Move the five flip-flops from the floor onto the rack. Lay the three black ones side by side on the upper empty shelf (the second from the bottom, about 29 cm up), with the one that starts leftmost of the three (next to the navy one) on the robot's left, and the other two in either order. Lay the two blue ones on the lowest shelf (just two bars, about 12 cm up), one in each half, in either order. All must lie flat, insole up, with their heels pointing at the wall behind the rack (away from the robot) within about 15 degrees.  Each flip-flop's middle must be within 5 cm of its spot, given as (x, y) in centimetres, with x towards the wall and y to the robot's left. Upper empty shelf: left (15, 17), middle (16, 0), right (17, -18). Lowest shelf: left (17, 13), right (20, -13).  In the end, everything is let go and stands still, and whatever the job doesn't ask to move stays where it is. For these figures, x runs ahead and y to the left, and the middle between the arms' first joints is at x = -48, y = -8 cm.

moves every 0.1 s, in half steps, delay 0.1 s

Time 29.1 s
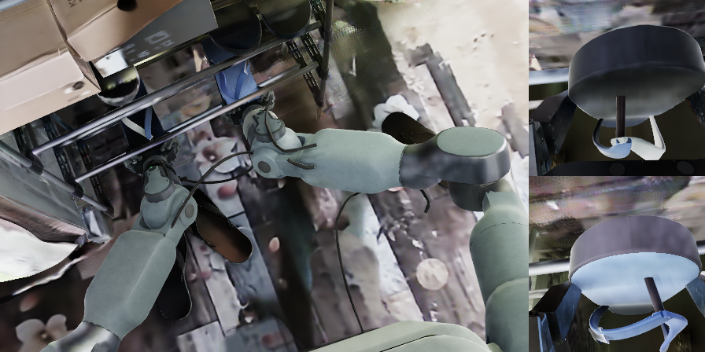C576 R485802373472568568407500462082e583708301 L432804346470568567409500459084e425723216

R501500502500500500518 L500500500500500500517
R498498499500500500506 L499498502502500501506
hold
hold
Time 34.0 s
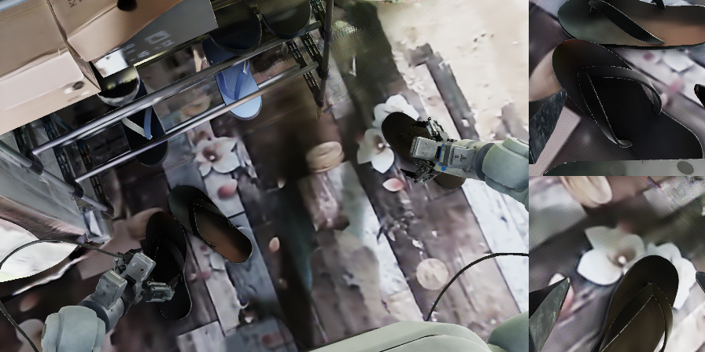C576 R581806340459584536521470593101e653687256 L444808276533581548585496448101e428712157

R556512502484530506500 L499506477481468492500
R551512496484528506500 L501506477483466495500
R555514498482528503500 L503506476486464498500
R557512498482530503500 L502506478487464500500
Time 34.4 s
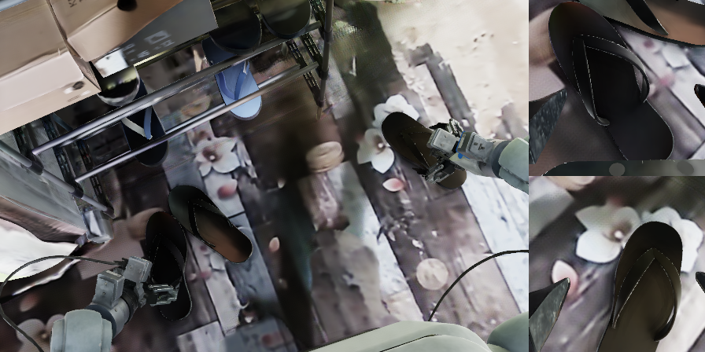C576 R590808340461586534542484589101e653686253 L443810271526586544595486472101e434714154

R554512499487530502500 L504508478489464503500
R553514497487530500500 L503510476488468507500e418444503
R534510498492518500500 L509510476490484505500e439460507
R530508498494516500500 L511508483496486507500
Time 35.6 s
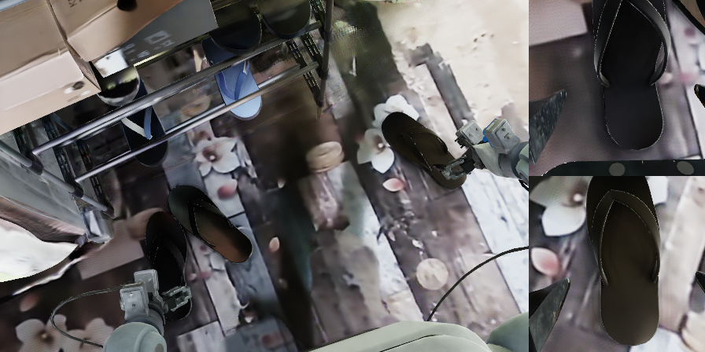C576 R607812340472590533574499567101e654687250 L442813264494591541598498519101e432710151

R516508494496510499500 L506504493501488504500e495500503
R513504498499506498500 L506502495501494502500e472490510
R507504496 L504500499
R503502497
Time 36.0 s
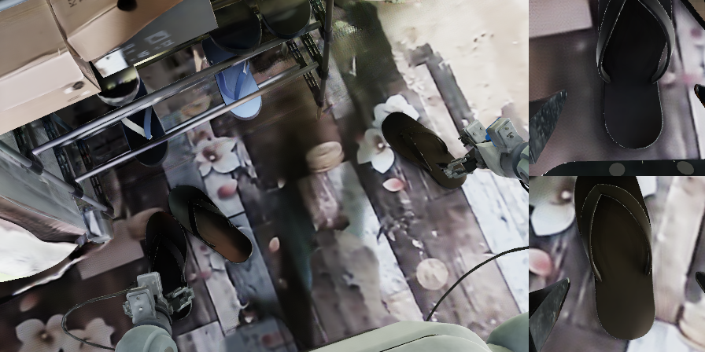C576 R609813340474591533577499564101e654688249 L443814262490591541597500524101e432710151

R503502497
R503502497
R503502497
hold
hold
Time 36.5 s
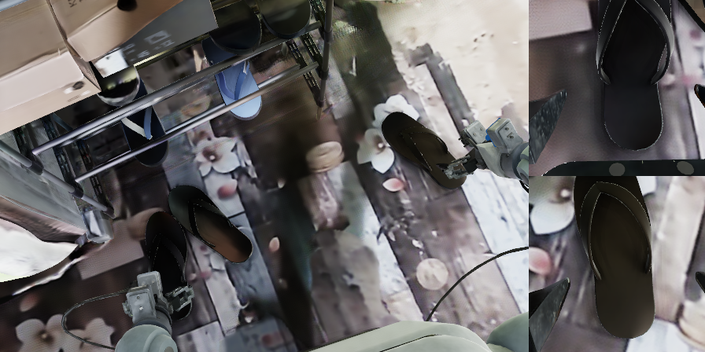C576 R609813339474591533577499563101e653688250 L443814263490591541597500524101e431710152

hold
R502514494488500492500 L501514496486498498500
R503530490478500483500 L504528493473496494500
R499530498477500481500 L504532499469496491500e434512589
R499530498477500481500 L501534498469498493500e407492608
R501534498477500481500e473490592 L495540496470500495500
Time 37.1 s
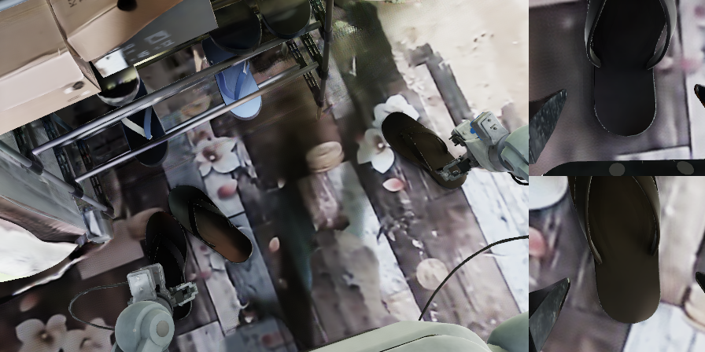C576 R610819336486597518577500563101e650692256 L445819261495597522596498527101e425713163

R501540498477498481500e467450638 L499544498470498495500
R520540497483496480500e468460614 L495544496478498498500e465500583
R528536504488498484500e470484572 L491536502489500501500e478498554
R522530504495498490500 L493532496494500500500
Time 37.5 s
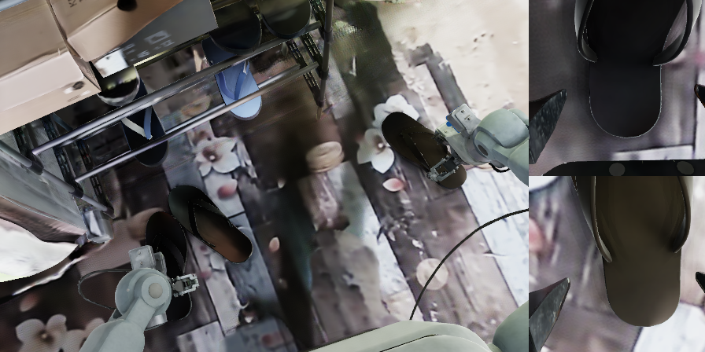C576 R608827335495600504577501564101e644690273 L446827260499600505596500529101e415713181

R508522502497500497500 L499526496494500498500
R504518501497500497500 L501520498
R505512506 L502516499496500499500e482490532
R503510505 L501516498e476484539
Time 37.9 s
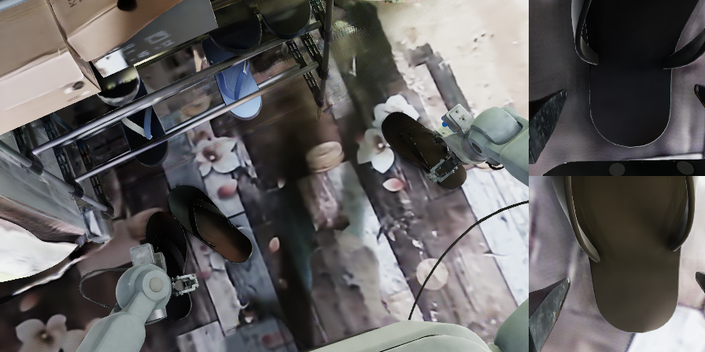C576 R610832335499600501577500564101e640691278 L447832260500600501595499530101e414713186

R503512503499500498500e487494523 L494514500
R501512502e485492529 L497514497496500499500
R502510507499498498500 L499514498e488492528
R507504506 L500508500e489490524
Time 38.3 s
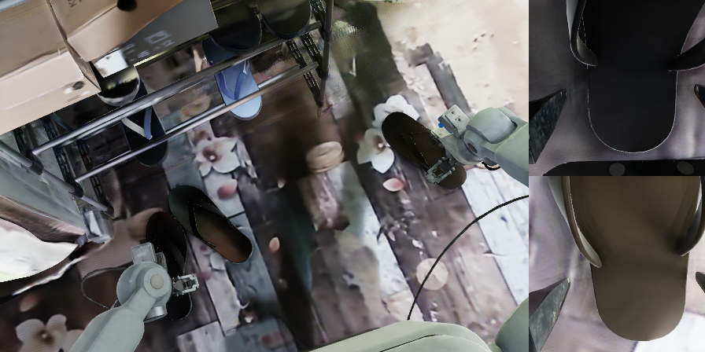C576 R610834334500600500577500564101e638691280 L446834260500600500596500530101e411712190

R503500505 L494504498
R503498505
R503498503
R503498503
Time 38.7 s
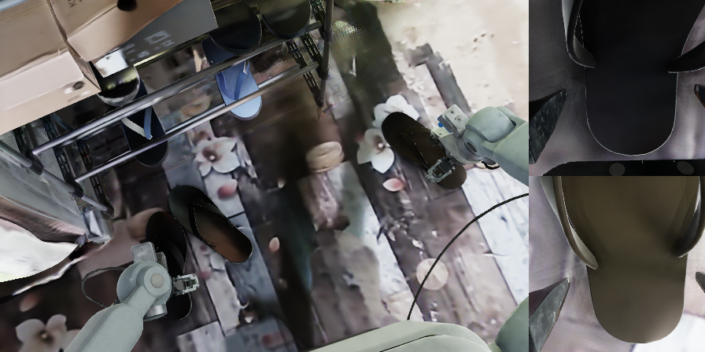C576 R610835335500600500577500564101e637692281 L445835260500600500596500529101e410711192

R501498502
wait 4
R502500501500500500460 L502500501500500500460
R502500501500500500460 L502500501500500500460
R502500501500500500460 L502500501500500500460
R500500500500500500460 L500500500499500502460
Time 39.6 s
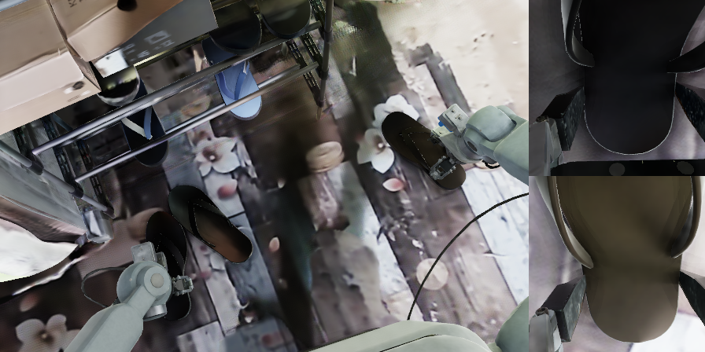C576 R610835335500600500577500564072e637691281 L445835260500600500596500529072e410711192

R500502500500500500460 L500500500499500502460
R500502500500500500460 L500500500500500500460
R500502500500500500460
R500480500501488498490 L500464500
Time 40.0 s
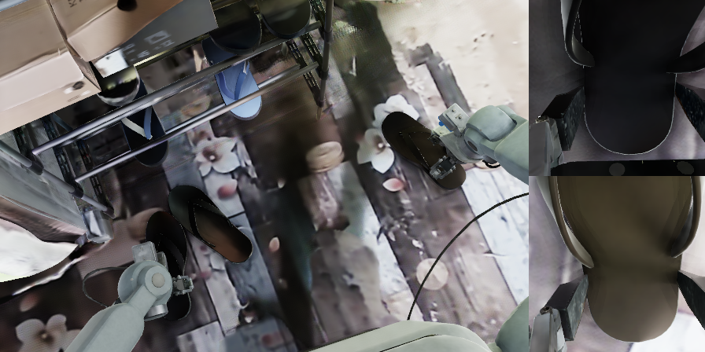C576 R610834335500600500577500564071e638691281 L445835260500600500596500529072e410710192

R500460500501478498490 L500430500
R491456502500476500490 L502416509502506501490
R486464504501476502490 L505420510502512499490e461450511
R485478500499482502490 L505440510501512498490e463452520
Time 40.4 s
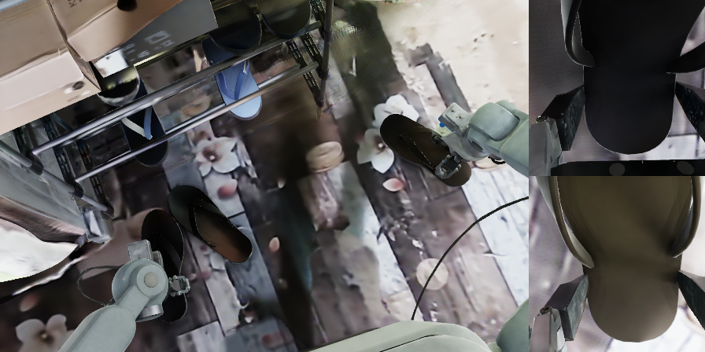C576 R611829335501600500567499574071e640686282 L445823259499600499596501528072e406705191

R484486504500482500490e496478522 L495458515502522501490
R477490506500476500490e490480526 L498466514500536500490
R473492507499472502490 L494476515500540500490
R469496505499472502490 L490486518502540501490
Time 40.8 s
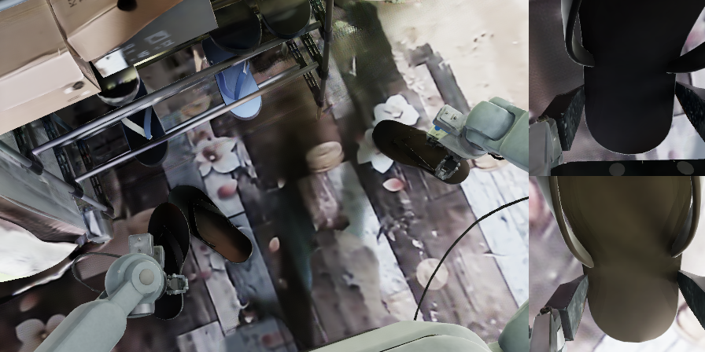C576 R608826335502600500554499584071e639683285 L445815261500600499600500509072e400696197

R467498505500472500490 L488494513499540502490
R465498504500472500490 L486496511499540502490e477432583
R465498504499472502490 L483496516499540502490
R467498505499474502490 L485498514499540502490
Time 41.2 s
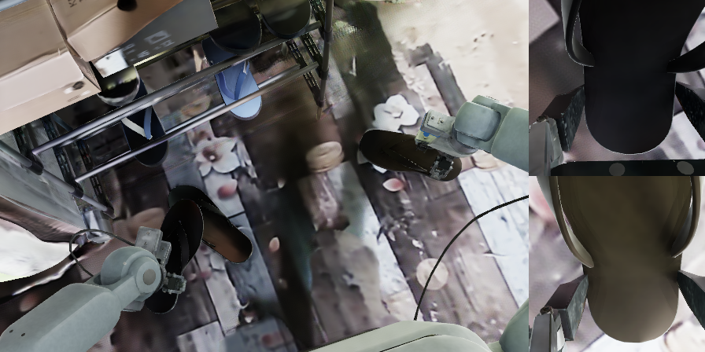C576 R603826336502600500536499593071e637682288 L444814264501600500598499480072e394683213

R469498505499474502490 L487500515499540502490
R469496507499472502490e482490524 L488498511499540502490
R471496506500472500490e482490524 L488498513499538502490
R472496508502472501490 L488498513499538502490
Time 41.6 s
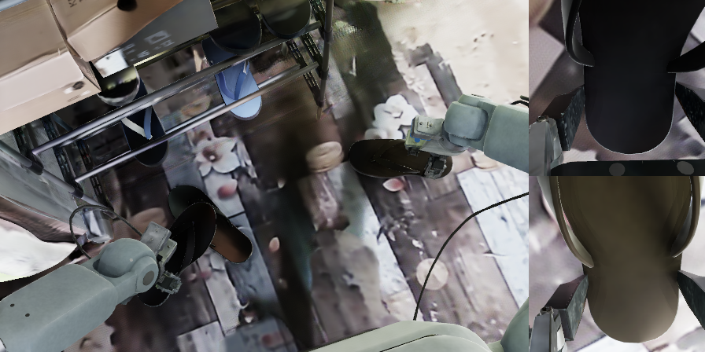C576 R597826337502600500514500599071e633682292 L442814268500600500586500449072e394674225

R468498503499472502490 L489498516499538502490
R468498503500474500490 L490498514500538500490e513462556
R469498507500474500490 L490500514500538500490e515456563
R469498505499472502490 L485498514499540502490
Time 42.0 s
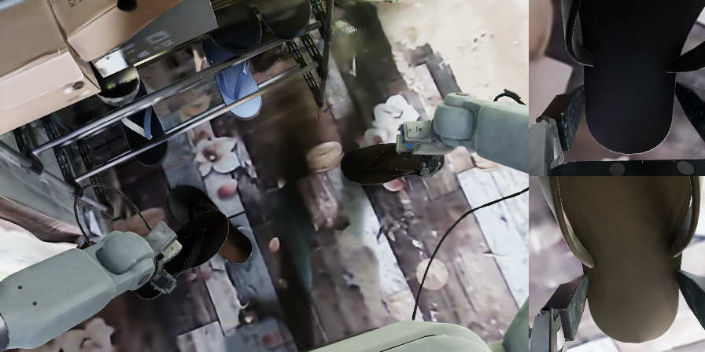C576 R592826338501600500494500600071e630681295 L441814270500600500568499427072e396668235

R469498505499472502490 L487498515499540502490
R473496507500474500490 L489498516499538502490
R471496506500474500490 L489500516500538500490e526466554
R471498506500472500490 L491500516502538501490e528466554
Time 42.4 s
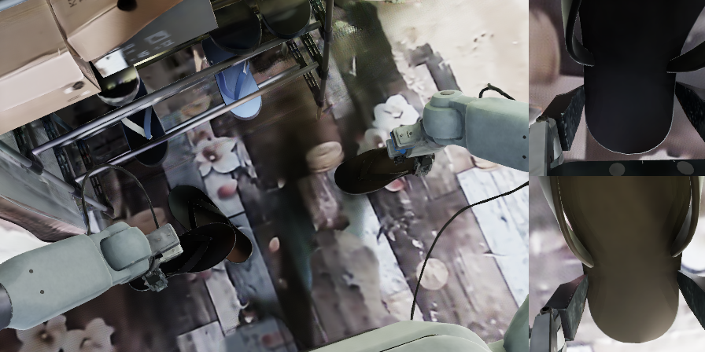C576 R587826338501600500477500597071e627681298 L439814273500600499548499412072e399663243

R471498506500472500490 L485498514501538502490
R471498506500472500490 L490498512499538502490
R473496507500474500490 L490498514499538502490
R473498507500474500490 L491498516500538500490
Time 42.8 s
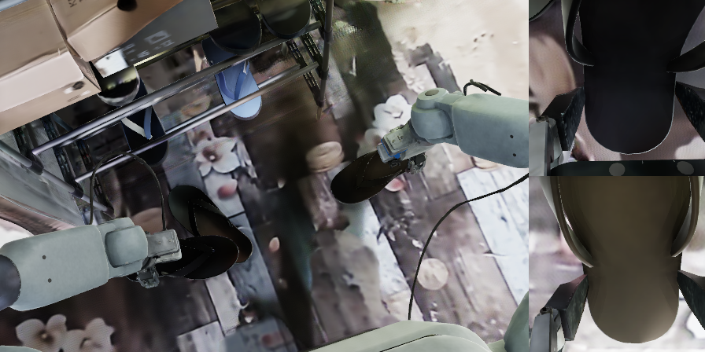C576 R581826339501600500455500589071e623681301 L437814276500600500517500401072e405657253

R473498507500472500490 L489500516500538500490
R471498506500472500490 L489500516500538500490
R471496506500474500490e488506507 L491500516500538500490
R473496507500474500490e488506505 L491498516499538502490
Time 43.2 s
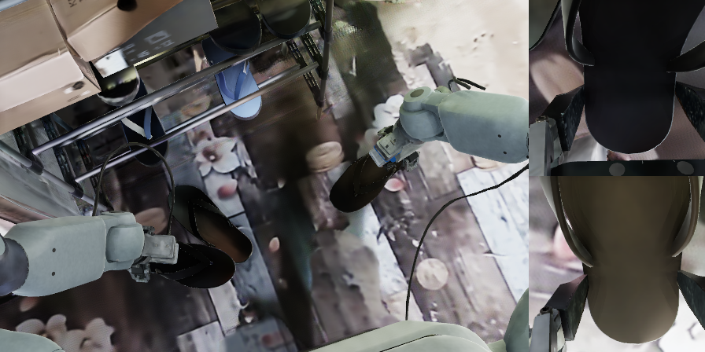C576 R577826340501600501440500580071e620681303 L436814279500600500492500400072e408655258

R471498506499474502490 L492500514499538502490
R472500502499472502490 L492500514500538500490e511496512
R473498507500474500490 L490504512500538500490e508500509
R472498508500474500490 L492508512500538500490
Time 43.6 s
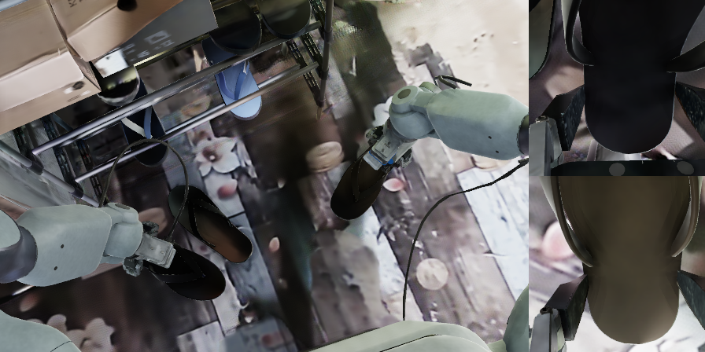C576 R572826341500600500425500566071e616681305 L435814282500600499463499407072e412653262

R471498508500472500490 L495514511500538500490
R472498508502472501490 L495518509500538500490
R473498507502474501490 L496526505500538500490
R473498507500474500490 L498532501500538500490
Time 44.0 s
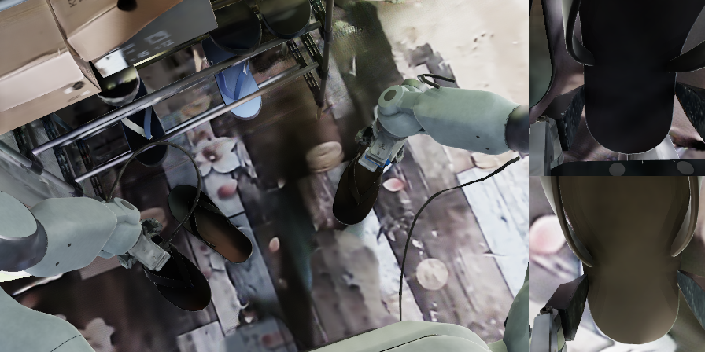C576 R566826341500600500413500550071e612681307 L433816285500600500438500421072e416654266

R477506506500472500490 L499542498500538500490e517536513
R483512509502472501490 L499548496498538499490e517542511
R493518504500476500490e485516500 L502548494498534499490
R497520503500480500490e490518497 L502540499500528500490
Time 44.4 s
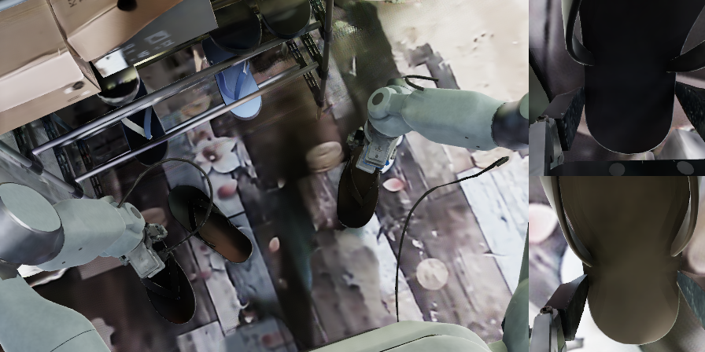C576 R563828342500600501405500531071e608682309 L433825285500600500419500442072e420660269

R496520499500486500490 L501532496500522500490
R496512499500492500490 L501518496500512500490
R496510499500492500490 L501516496500510500490
R500512500500492500490 L503518497500514500490e495518494
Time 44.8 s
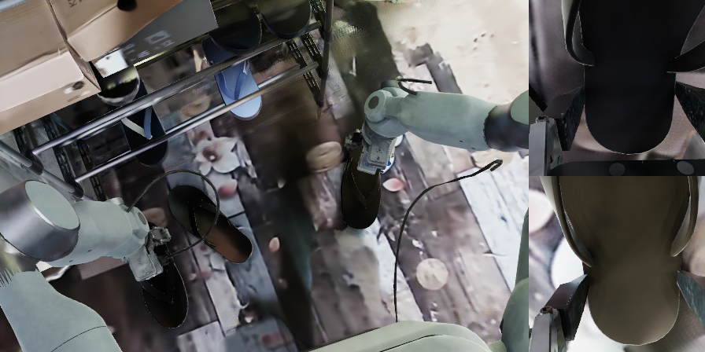C576 R562831343500600501402500522071e606685309 L433830285499600500411500454072e424665271

R499512498499492502490 L504518495498512499490e494520492
R499510498500492500490 L505516497499508498490
R502510499501492498490 L504514499501510498490
R501510498500492500490 L503516497500510500490
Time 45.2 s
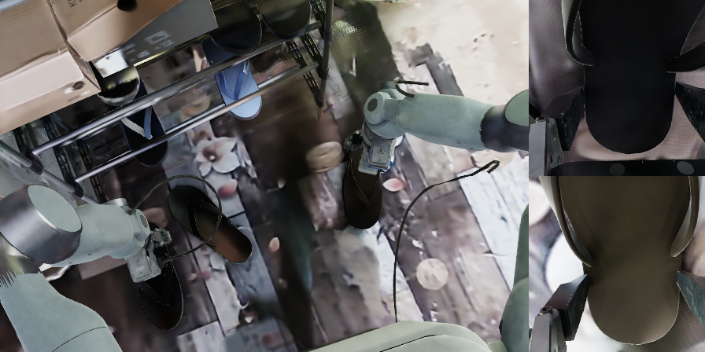C576 R562833343500600501401500515071e604686309 L433833285500600500407500463072e424668271

R501510498500494500490 L504516495500510500490
R503508497 L503510497
R503506497 L503504497e493506494
R503504497 L503502497e492504493
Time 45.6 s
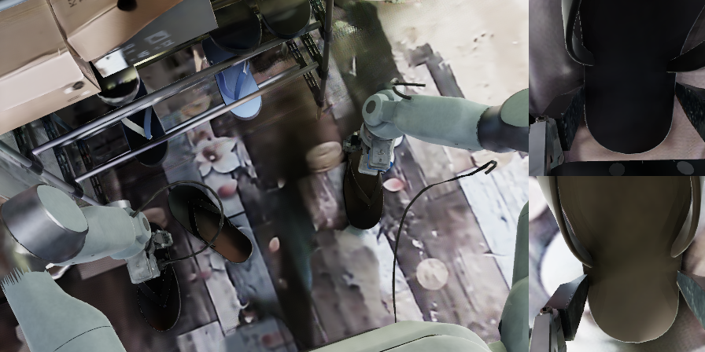C576 R562834343500600501401500513071e603686309 L433834285499600500406499467072e425670271

R503504497 L506502495
R503504497 L506502495
R503502497 L506502495
R503502497 L503502497
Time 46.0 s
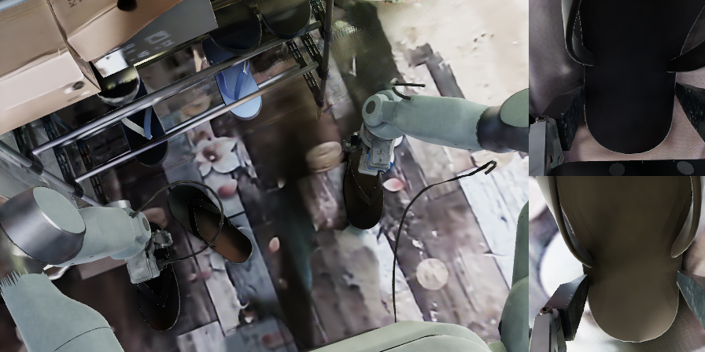C576 R562834343500600501401500513071e603686309 L433835285499600501406499467072e424670270

hold
hold
hold
hold
R502500499498500499532 L500500500498500499531
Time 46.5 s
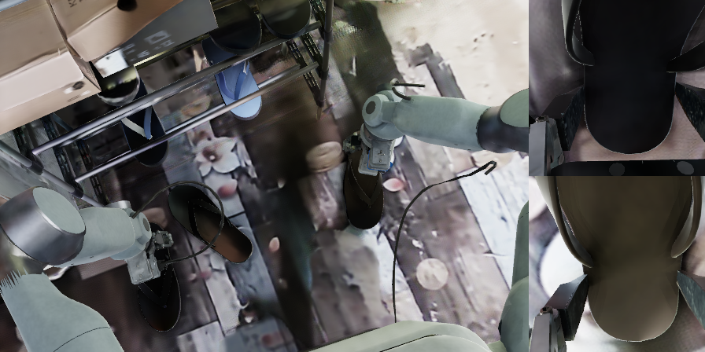C576 R562834343500600501401500513071e603686309 L433835285500600500406500467072e424670270

R502500499498500499532 L500500500498500499531
R500500500500500500527 L499500504502500501527
R492496506501500502510 L501500502500500500510
R492496506
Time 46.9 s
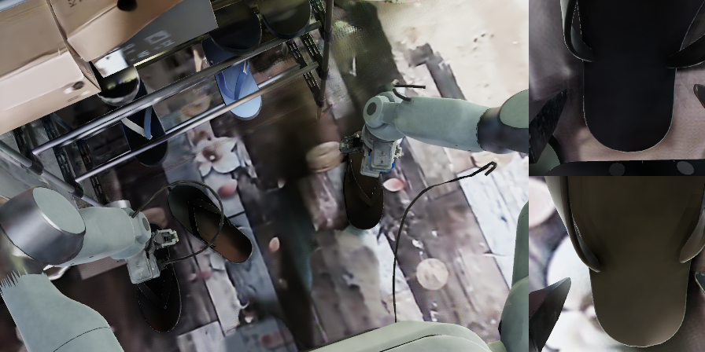C576 R563835342501600500401500513101e603687309 L433835284500600500406500467101e424670270

R494496505
R496496505
R497498503
R497498480515496500500 L504500478515502505500
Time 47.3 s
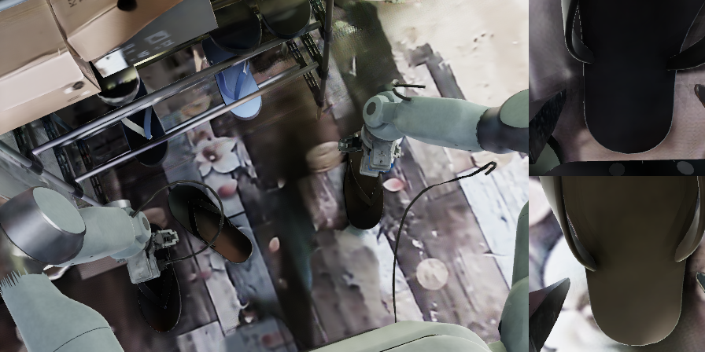C576 R562835342500600500401500513101e604686309 L433835284500600500406500467101e424670270

R498498458530492498500 L509498457531506507500
R493500427532490499500 L515498423529508507500
R488502421529488500500 L516500424527506508500
R493506427529490500500 L516502432529506509500
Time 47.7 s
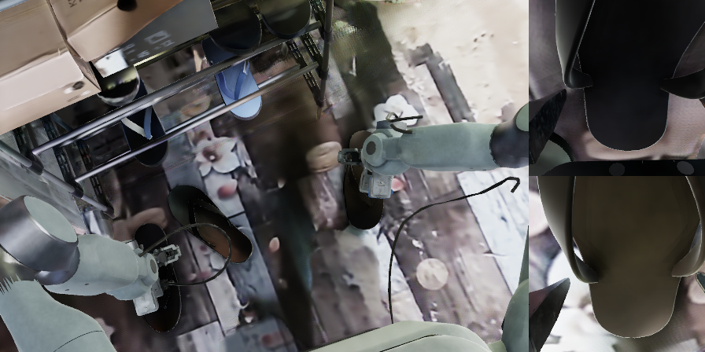C576 R562834338500597524400498507101e609686307 L434834280494597522404501471101e420672266

R499506435530492498500 L515504436529506507500e480560461
R502508436530492498500 L511506436529506509500e437572404
R499508441530492498500e503554468 L508506444529502509500
R500510456517496499500e512544468 L506506464518496503500
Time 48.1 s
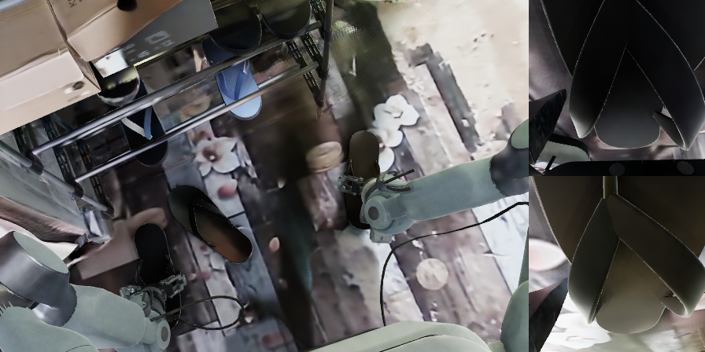C576 R561833329499588547400498501101e610691304 L436834269490589545403500478101e413684254

R503510463515498500500 L504506474516498503500e457546385
R504502480521498500500 L505500489524502505500e463548372
R504510466517496499500e510548459 L494506465517498505500
R504508474511496499500e523540457 L499506475510498503500
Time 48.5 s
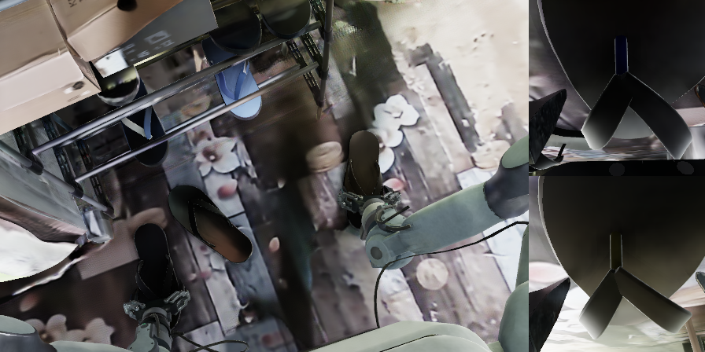C576 R560834323497580560400498497101e611699299 L438834264488581558402501479101e404694230

R512508481509502498500 L498502491512498503500e494524436
R505504489511500499500 L498502491513500504500e496524424
R507506483511500499500 L496506480510500503500
R510506482511500497500e526538441 L497504482510500503500
